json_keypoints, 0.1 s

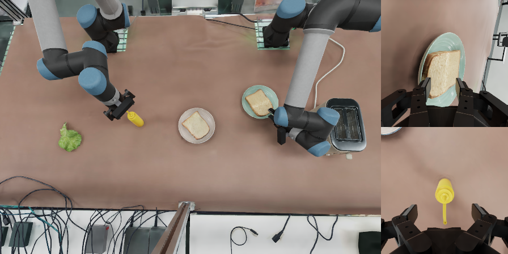R 526 -289 224, 0 0 -100, 76 -65 0, 85. L 515 427 77, -72 -40 -57, -50 -27 82, 40. Camera 824 43 1046, -25 -4 -97, 1 100 -4
{"right": {"points": [526.0, -288.9, 344.4, 486.1, -254.5, 224.5, 565.5, -322.9, 224.3]}, "left": {"points": [601.2, 474.6, 145.7, 499.9, 418.7, 102.0, 529.8, 435.2, 52.7]}}

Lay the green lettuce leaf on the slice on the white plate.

{"right": {"points": [526.1, -288.8, 344.5, 486.2, -254.4, 224.6, 565.7, -322.9, 224.4]}, "left": {"points": [606.8, 476.8, 168.2, 495.8, 415.3, 140.1, 546.3, 442.8, 58.2]}}
